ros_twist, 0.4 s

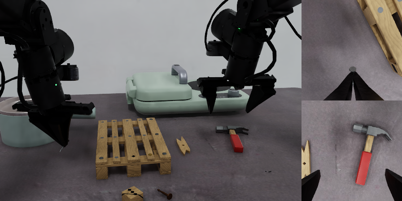R 375 -206 94, 35 1 -94, -1 -100 -1, 87. L 322 161 62, 13 -17 -98, -48 -87 8, 2. Camera -227 59 315, 94 -13 -30, -13 -99 0

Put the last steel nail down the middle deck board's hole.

right_twist: {linear: {x: 0.000, y: 0.000, z: 0.000}, angular: {x: 0.00, y: 0.00, z: 0.00}}
right_gripper: {position: 0.088}
left_twist: {linear: {x: -0.022, y: -0.059, z: 0.015}, angular: {x: -0.45, y: -0.31, z: -0.44}}
left_gripper: {position: 0.000}
